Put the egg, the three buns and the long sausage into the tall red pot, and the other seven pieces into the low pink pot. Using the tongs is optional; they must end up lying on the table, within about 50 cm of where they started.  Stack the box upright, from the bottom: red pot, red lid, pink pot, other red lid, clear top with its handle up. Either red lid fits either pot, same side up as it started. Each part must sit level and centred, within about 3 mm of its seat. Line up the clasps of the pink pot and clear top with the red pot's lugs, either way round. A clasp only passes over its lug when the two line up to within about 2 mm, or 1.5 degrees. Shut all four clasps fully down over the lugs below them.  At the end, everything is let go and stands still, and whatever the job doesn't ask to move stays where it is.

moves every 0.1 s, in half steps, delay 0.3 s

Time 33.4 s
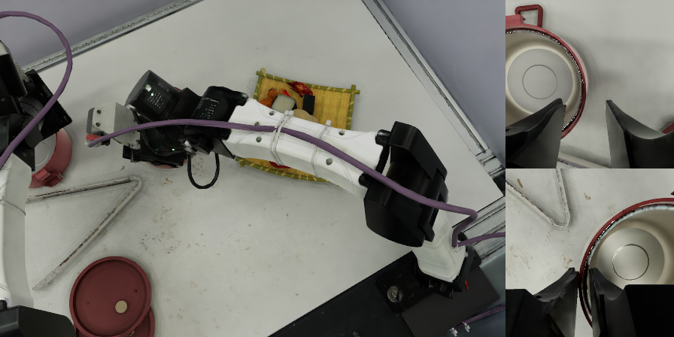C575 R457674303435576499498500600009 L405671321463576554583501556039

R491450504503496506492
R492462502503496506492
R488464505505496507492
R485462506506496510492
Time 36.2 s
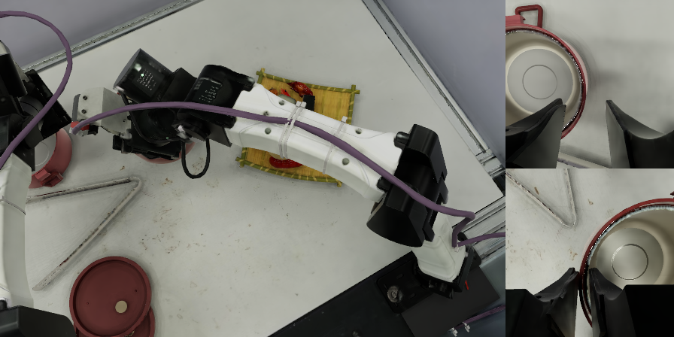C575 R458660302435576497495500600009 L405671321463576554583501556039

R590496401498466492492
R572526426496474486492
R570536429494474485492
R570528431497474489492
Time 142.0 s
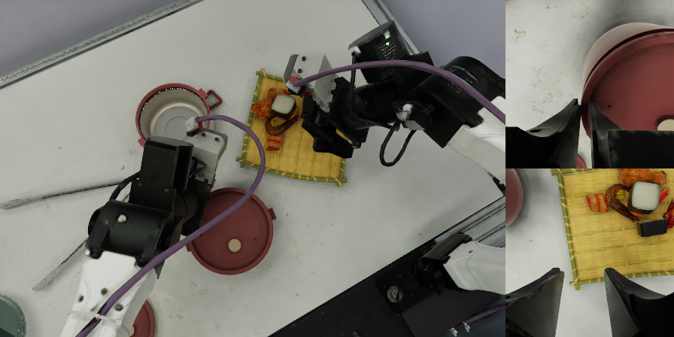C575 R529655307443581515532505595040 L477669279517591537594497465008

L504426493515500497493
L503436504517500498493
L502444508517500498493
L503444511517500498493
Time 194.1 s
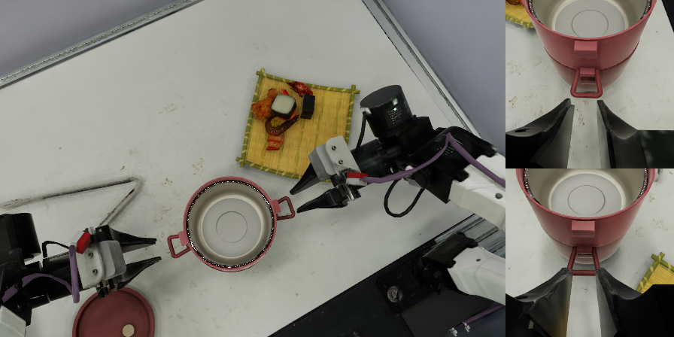C575 R520659280412534466464501593023 L465659262588534534536500407022

L498504499
L498504499
L498504499
R498506499504502493500 L510508503495502509500
R498510499506504485500 L517510507493504517500
R498514499509506480500 L519512511493506521500
R500512496505506482500 L515508510496504520500
R502518492500506484500 L505504516499502518500
R504520493497506485500 L500502521503500515500
R500522491498506487500 L501502523504500514500
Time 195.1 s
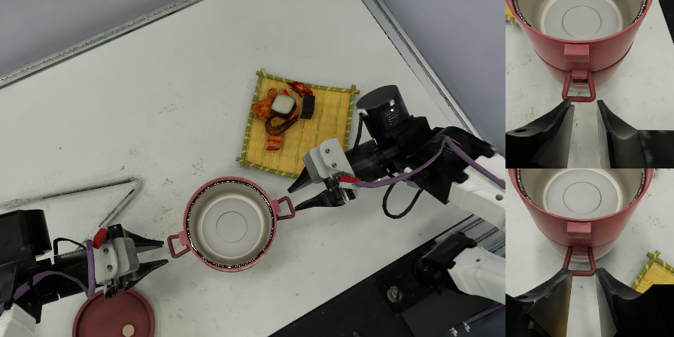C575 R518659280414540469465497594023 L468661261587540529533496406022

R499522490498504487500 L505504523505500512500
R499520490499504490500 L504502523506500510500
R501518494497504494500 L500500521507498508500
R503514495496504495500 L498498517505498507500
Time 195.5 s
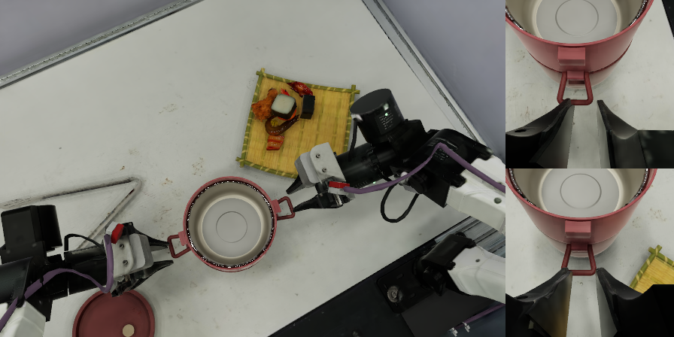C575 R518661280415545471466498594023 L470663261585545527532495405022

R504514493496504495500 L496496516506498506500
R505514491496502495500 L498496512506500506500
R505514491496502495500 L498496512506500506500
R505514491 L497496510504500505500
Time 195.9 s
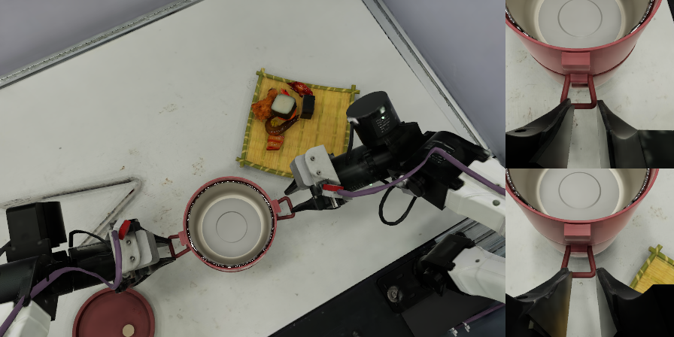C575 R517661280416546472467498594023 L470663262584546527532496405022

R507512492 L497494510
R506508494 L498494508
R502502496 L499492506
L500494504
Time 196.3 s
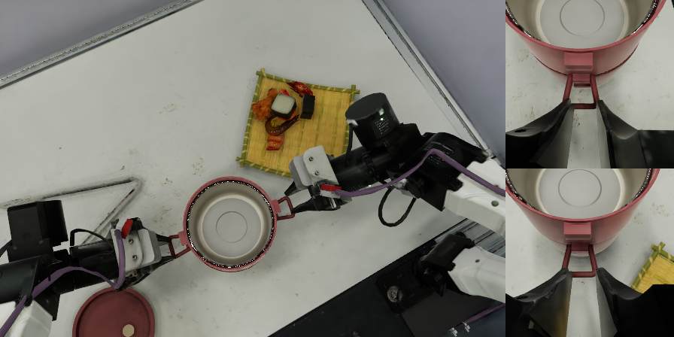C575 R518663279416547472468499595023 L470664263584548527532497405022

L499496502
hold
hold
R500508500 L499508497
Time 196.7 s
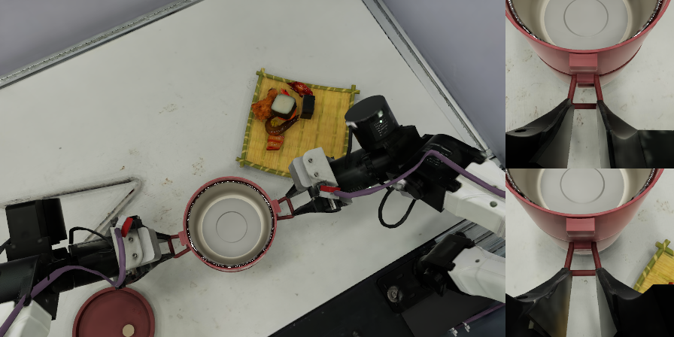C575 R518664279417548472468500595023 L470663264583548528533499405022

R500518500 L499516497
R500522500 L497522496
R501520503 L494526494
R498518504 L494532490
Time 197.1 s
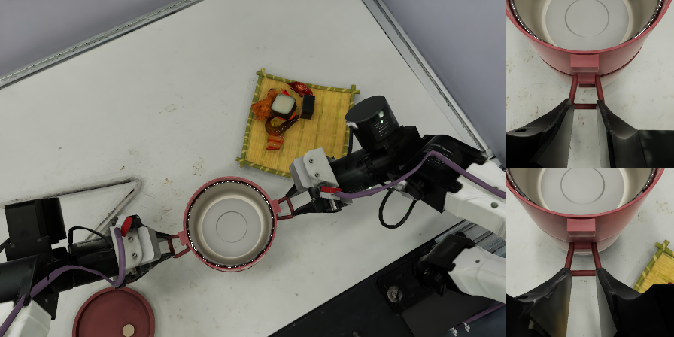C575 R518664279417548472468500595023 L470663264583548528533499405022

R497518505 L495540488
R497520505 L498544487
R495522504 L499544490
R494522503 L500542491
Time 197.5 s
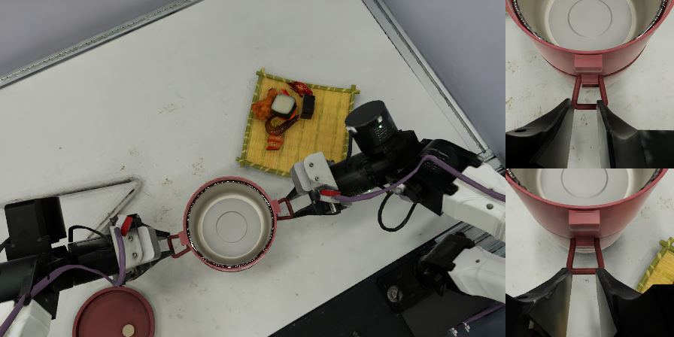C575 R518666278417547472468500595023 L470664265583548529532500405022

R492520502 L502540492
R492516502 L502534492
R492514502 L504534493
R490516501 L507534492
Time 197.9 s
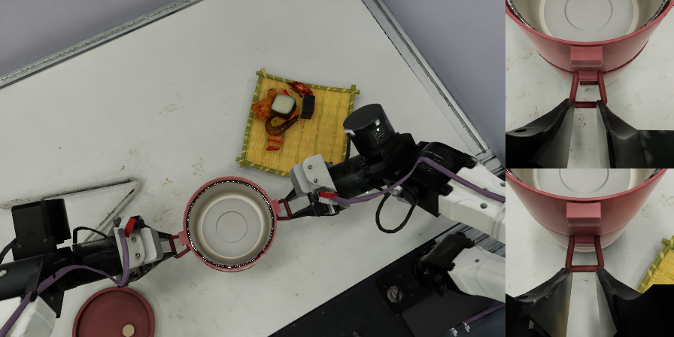C575 R518669278416547472468500595023 L470667265583548528532500405022

R493514501 L507534490
R495512502 L507530488494500499500
R496508503 L504526489494500499500
R496506503 L502524488492500498500
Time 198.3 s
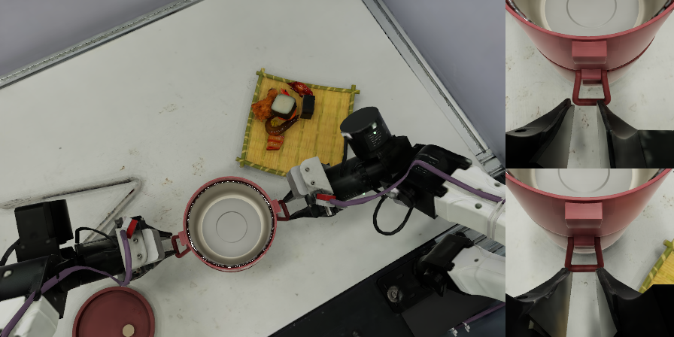C575 R517670278416547472468499595023 L470669265583548529532502405022

R496508503 L503524486492500498500
R496508503 L503522486492500498500
R498506504 L503520486494500499500
L503512490
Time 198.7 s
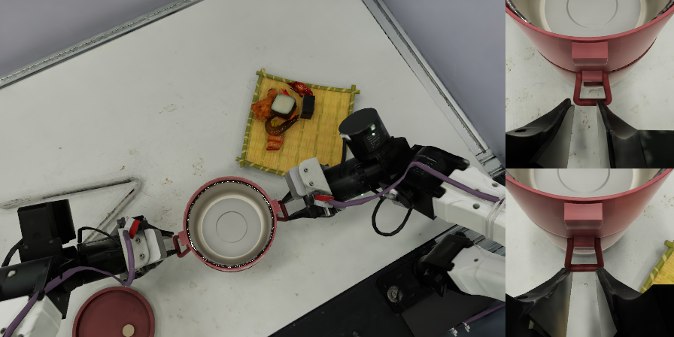C575 R517671278416547472468499595023 L470669266583547529532502405022

L500506496
hold
hold
hold
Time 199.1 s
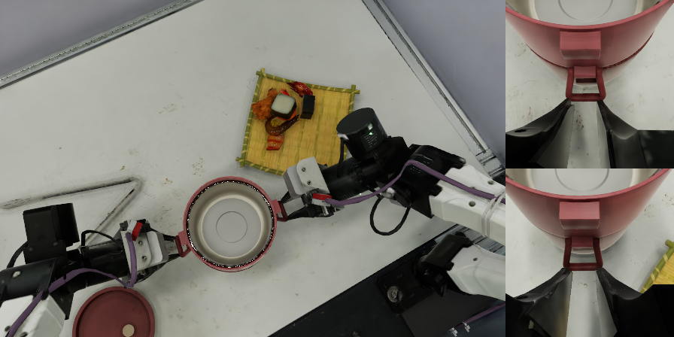C575 R517672278417547472468500595023 L470672264583548528532500405022

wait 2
R494506499 L506506501
R489512496 L512512502
R482516495 L518516505
R479518493 L523518508
R485512494 L519512508
R484506496 L518506510
R483500498 L517500511
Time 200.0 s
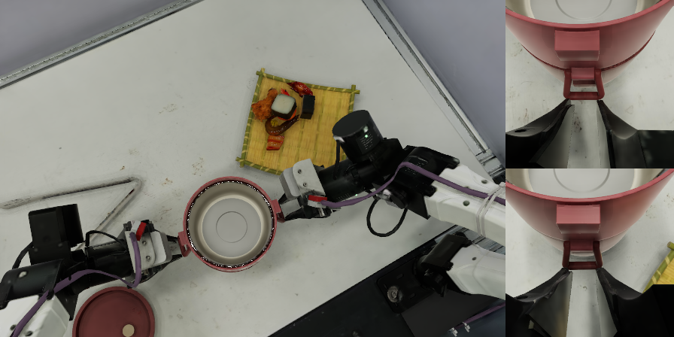C575 R515673278417548472468500595023 L472674264583548528532499405022

R481498497 L522496514
R486500497 L520492513
R486498497 L517492511505500496500
R486496497 L513492509505500496500
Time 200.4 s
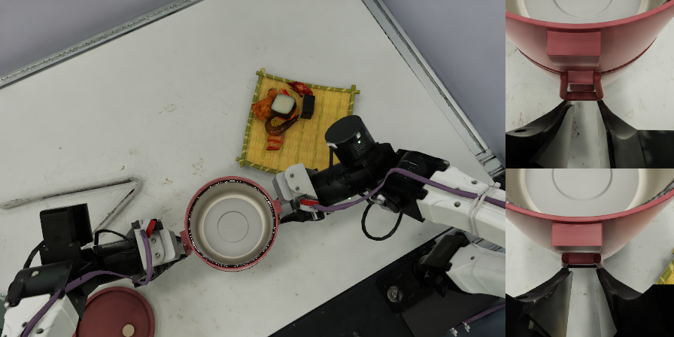C575 R513675277417548472468500595023 L473676264582550527533497406022

R484494496 L515490510506500497500
R484492496 L515488510506502497500
R484490496501498507500 L517486511509502496500
R484486496501498507500 L516484513509504496500
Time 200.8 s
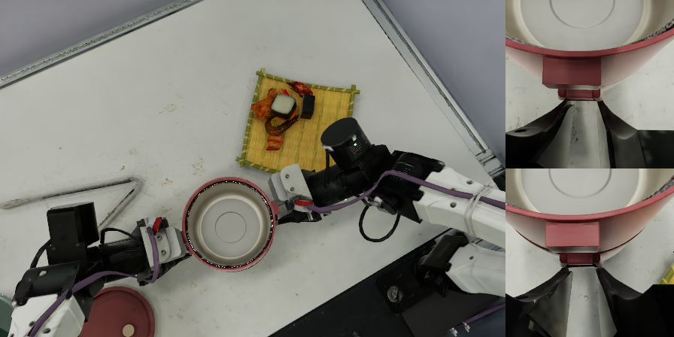C575 R512676277418550472469501595023 L475677265582550527534496406022

R484484496501496510500 L516484513509504496500
R484484496501496510500 L516482513510504494500
R484484496501496510500 L516482513510504494500
R484484496501496510500 L516482513510504494500
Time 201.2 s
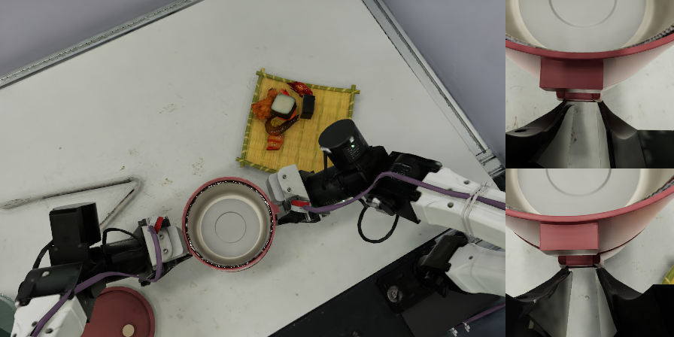C575 R512677277418551473470502595023 L475678265582551527535495406022

R486484497502496508500 L516480513512506495500
R486484497502496508500 L514480512512506495500
R486482497502494508500 L516480513512506495500
R486482497502494508500 L517480511512506495500
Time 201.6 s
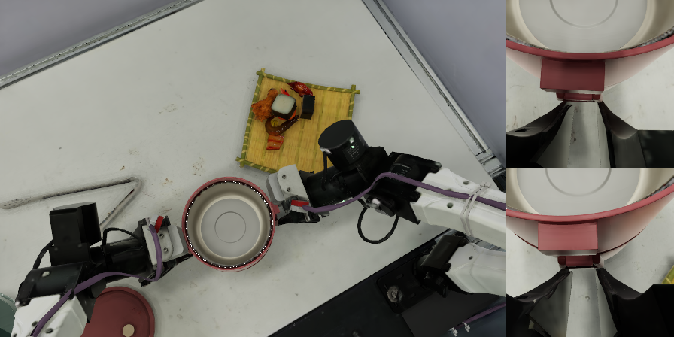C575 R512677277418551473470503595023 L475678265581551528535495407022

R509476505502494508500 L493474505512506495500
R530468512502494508500 L468466496512506495500
R546462529503500504531 L444464486508500498500
R558460543500506496531 L425462475503492499500
R542468557499514481523 L420472463494480506500
R527478563496520470500 L429476455489474512500
R516492568493526462500 L433478452488468518500
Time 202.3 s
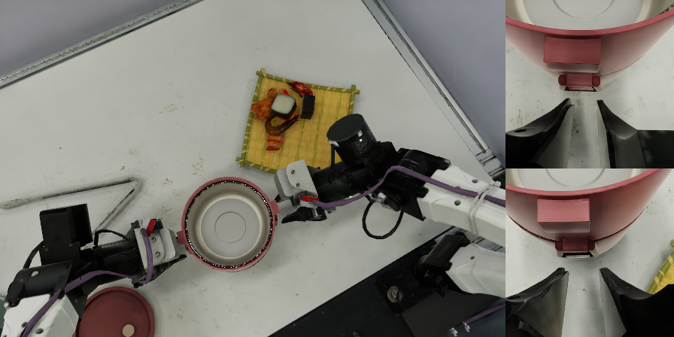C575 R515675280417549475471501596041 L471676264581551528535496406022

R518504576493532455500 L429492446483462523500
R521508578492538452500 L425504441476456523500
R523506583491540450500 L421512441471452523500
R525504584491542450500 L420512443469450524500
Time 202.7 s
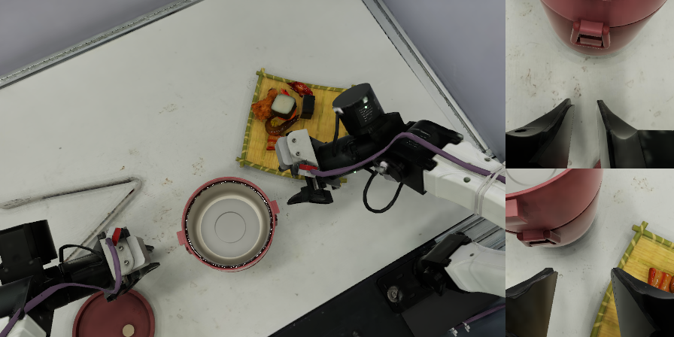C575 R516670290419556482479502598053 L460674260575555537547496412022

R527504585492544448500 L420512443470450525500
R530504582492544448500 L421512441470450525500
R534502580492544448500 L420514438469450524500
R534500580492544448500 L418512437469450524500
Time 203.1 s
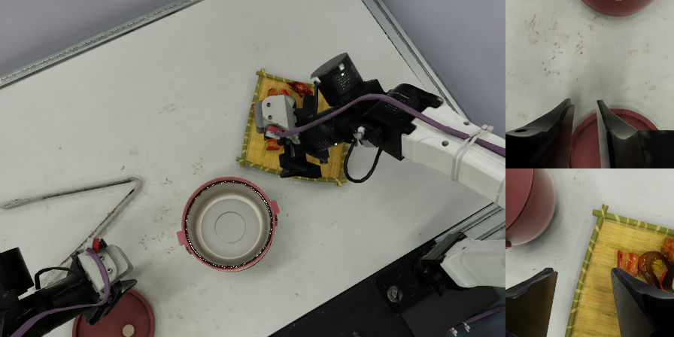C575 R514670303429570493495505600053 L449675253560566545565493424022

R537500575492544448500 L420512438470450522500
R539502549492534459500 L441510450477462517500
R542500541493530462500 L447508451480466516500
R544498533492528464500 L451508455481470515500
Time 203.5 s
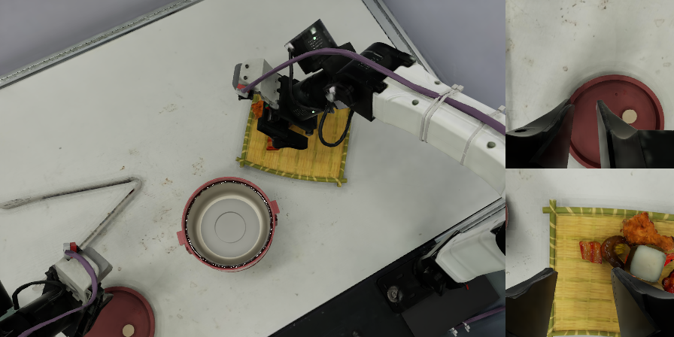C575 R513669317444582504514506599053 L438676246542577548580493441022

R535494540494526465500 L451506455482470515500
R535496533494522469500 L459504462483474514500
R539498521493520471500 L465502465486478513500
R540496515494518474500 L470500468487480511500
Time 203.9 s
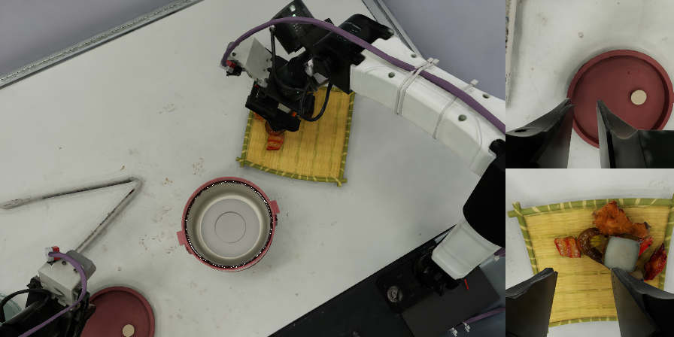C575 R513670325456589509528504596053 L431678241529584546589494454022

R535492515495516477500 L470500468490480510500
R533490515495516479500 L472498469490482510500
R533492515495514479500 L473498470491482509500
R534492514495514479500 L472498471491484509500
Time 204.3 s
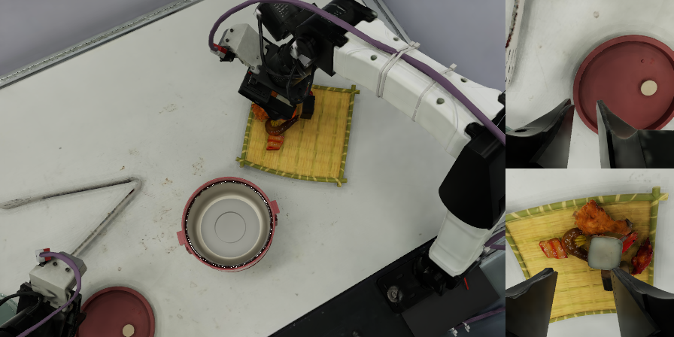C575 R513670330465593511535502594053 L427679239522587544592496462022

R534494512495512479500 L476498473491484509500
R534494505496510482500 L481498476493488508500
R534494500497508485500 L485496481494490506500
R533492498498506487500 L489496483495492504500
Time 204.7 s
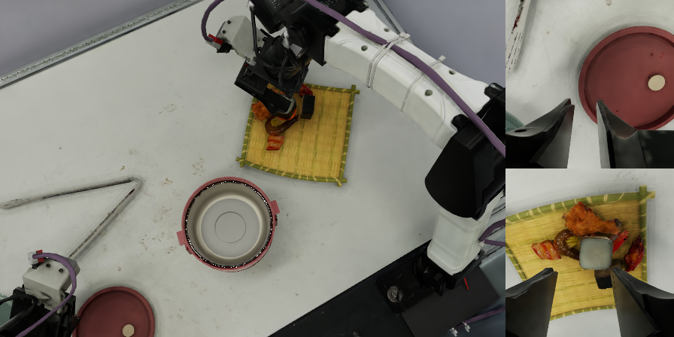C575 R513670333469594512539501592053 L424679237517589542595497468022

R530490498497506489500 L491496484495494504500
R529490497497504489500 L491496484497494505500
R529490497497504489500 L492496486498494504500
R524492497498504492500 L494496490
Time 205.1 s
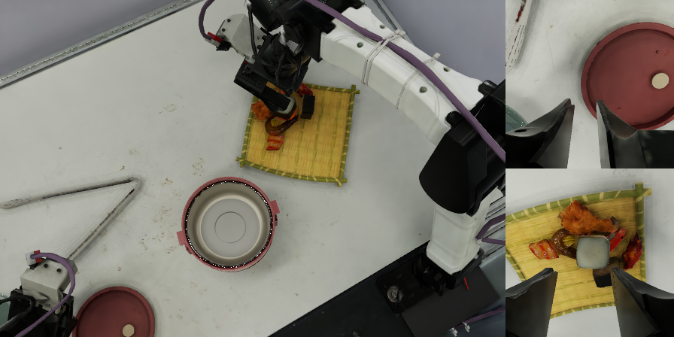C575 R514670333472595512541501591053 L423679236515590541595498470022

R520496497497502494500 L498500495
R515500497
R509500500
hold
